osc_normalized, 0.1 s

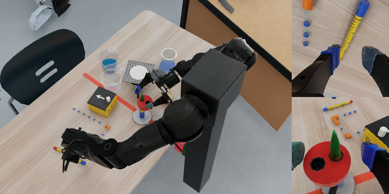R 261 -4 149, 31 89 -34, 94 -33 0, 75. L 344 318 61, 27 0 -96, -42 90 -11, 29. Camera -186 544 1206, 35 -44 -83, -78 -63 1

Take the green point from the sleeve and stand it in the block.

[0.002, 0.000, 0.000, -0.003, 0.003, 0.002, -0.56, 0.000, 0.000, 0.000, 0.000, 0.000, 0.000, 0.35]
